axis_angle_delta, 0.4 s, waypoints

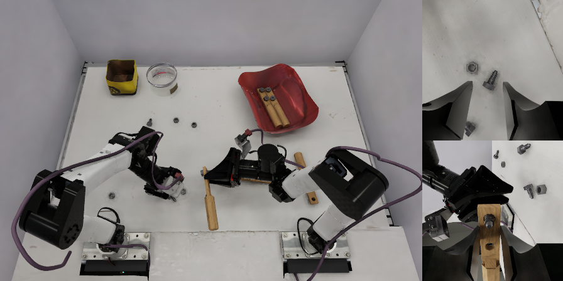R 178 17 134, 20 96 -21, 1 -22 -98, 26. L 158 141 75, -26 -62 -74, -89 46 -7, 42. Camera -164 18 978, 49 0 -87, -1 -100 0

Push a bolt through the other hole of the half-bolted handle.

right gripper: 0.0
left position: 0.7 1.3 -1.8; rotation: 0.48 -0.15 -0.86 23.2; gripper: 4.3
